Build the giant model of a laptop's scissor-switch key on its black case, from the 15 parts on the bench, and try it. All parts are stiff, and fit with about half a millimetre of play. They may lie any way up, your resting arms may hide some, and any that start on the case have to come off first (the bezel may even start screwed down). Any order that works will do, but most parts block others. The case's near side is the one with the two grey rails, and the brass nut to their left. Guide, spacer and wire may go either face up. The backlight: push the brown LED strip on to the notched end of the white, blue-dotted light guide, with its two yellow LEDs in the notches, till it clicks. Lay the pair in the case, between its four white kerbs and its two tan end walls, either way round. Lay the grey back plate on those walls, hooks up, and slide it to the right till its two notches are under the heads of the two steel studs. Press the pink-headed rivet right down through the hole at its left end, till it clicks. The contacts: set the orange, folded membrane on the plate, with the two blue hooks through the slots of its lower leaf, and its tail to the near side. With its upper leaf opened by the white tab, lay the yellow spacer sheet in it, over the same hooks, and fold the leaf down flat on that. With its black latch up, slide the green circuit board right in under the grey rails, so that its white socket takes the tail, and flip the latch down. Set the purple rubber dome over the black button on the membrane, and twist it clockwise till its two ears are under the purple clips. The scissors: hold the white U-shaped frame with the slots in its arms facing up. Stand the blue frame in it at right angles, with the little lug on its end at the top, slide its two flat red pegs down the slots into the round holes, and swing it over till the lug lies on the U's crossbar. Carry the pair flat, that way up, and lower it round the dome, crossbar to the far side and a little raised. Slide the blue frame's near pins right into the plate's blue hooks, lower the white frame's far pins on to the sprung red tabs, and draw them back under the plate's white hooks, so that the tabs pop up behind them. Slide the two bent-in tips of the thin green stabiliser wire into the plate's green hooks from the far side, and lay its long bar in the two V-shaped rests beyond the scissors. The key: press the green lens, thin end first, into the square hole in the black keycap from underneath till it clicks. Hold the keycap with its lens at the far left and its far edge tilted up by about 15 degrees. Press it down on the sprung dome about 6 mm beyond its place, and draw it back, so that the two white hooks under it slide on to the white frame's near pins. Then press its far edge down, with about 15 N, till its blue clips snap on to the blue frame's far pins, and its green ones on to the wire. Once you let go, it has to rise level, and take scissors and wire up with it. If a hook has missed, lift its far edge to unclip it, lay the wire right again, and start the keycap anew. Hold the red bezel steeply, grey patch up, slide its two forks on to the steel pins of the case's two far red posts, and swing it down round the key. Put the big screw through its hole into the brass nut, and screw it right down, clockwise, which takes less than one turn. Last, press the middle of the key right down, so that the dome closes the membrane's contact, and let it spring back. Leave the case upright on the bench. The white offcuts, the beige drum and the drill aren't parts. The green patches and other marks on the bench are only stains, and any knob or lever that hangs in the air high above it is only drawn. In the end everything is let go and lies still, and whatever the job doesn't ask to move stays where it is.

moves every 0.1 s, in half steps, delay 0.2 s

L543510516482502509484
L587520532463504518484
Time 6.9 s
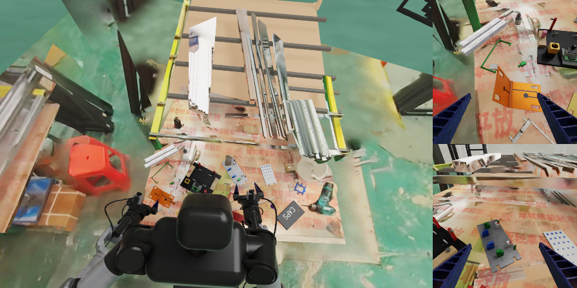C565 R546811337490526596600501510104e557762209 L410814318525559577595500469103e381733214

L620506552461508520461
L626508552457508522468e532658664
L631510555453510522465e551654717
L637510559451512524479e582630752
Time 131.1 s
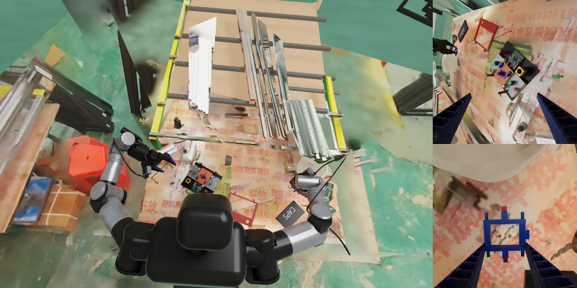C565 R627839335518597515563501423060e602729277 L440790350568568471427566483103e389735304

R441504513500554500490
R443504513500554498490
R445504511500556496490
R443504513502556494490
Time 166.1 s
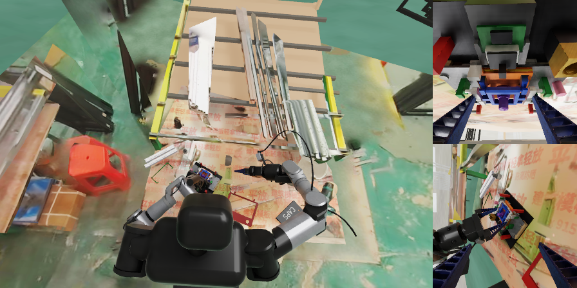C565 R535801350418552524556582513103e599721287 L483833353524588541414500551086e416774277

L496504494
L496502494e490496506
L496502494e488494505
L496502496
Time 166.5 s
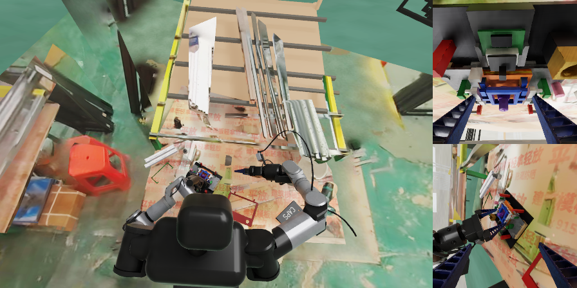C565 R535801350418552524556582513103e599721287 L483833352524588541414500551086e415774277

L498502496
L498502496
L498502498
hold
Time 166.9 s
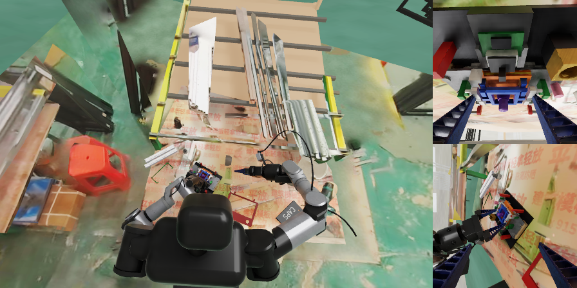C565 R535801350418552524556582513103e599721287 L483833351524588541414500551086e414773278

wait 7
L500502498500500500514
L500502498500500500513
L500500500500500500509
L502496502
L500484500
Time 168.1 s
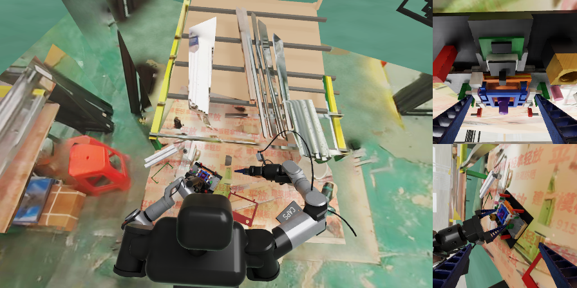C565 R535801350418552524556582513103e599721287 L482834351523588540414500551097e414773277

L498474496
L500466498
L502470498
L502468498
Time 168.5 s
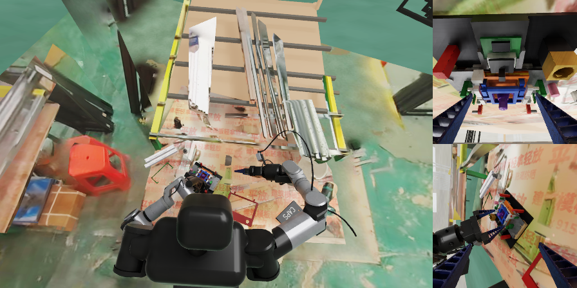C565 R535801350418552524556582513103e599721287 L481832349523589540414499551098e413773277

L500466498
L500466498
L500466498
L500466498
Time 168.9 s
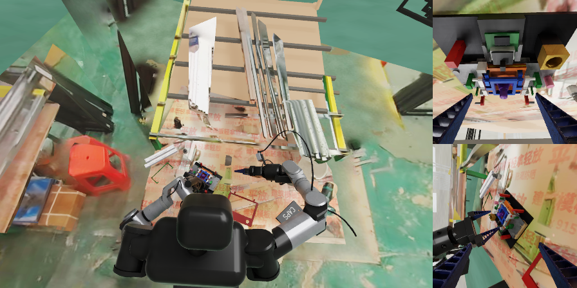C565 R535801350418552524556582513103e599721287 L480826348523589540414499551098e412772277

L500464498
L502466498
L504478502
L504488504
